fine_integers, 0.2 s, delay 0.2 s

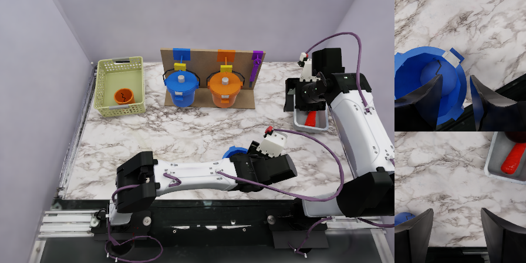R 330 -298 233, 53 -1 -85, 1 -100 1, 66. L 164 -162 153, 68 -38 -63, -48 -87 0, 39. Camera -109 44 852, 49 -1 -87, -1 -100 0
32966,-29759,23303,30051,145,8705,6563,16367,-16190,15333,25718,-6640,12252,3906

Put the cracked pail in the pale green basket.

32823,-29585,24130,30095,377,9025,6572,15980,-16841,15034,25776,-6544,12514,3840
